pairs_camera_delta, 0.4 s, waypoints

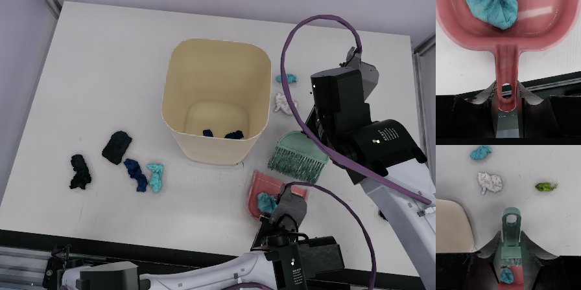R 218 -49 606, 23 -37 90, 93 37 -8, 23. L 111 234 663, 8 -2 100, 94 34 -7, 26. Camera 746, 2 -28 -96

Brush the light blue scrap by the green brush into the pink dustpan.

R: position x=-1 y=+2 z=+10 rotation rx=-2.0 ry=-0.1 rz=-0.7 grip=-23 | L: position x=+0 y=+0 z=+0 grip=-26
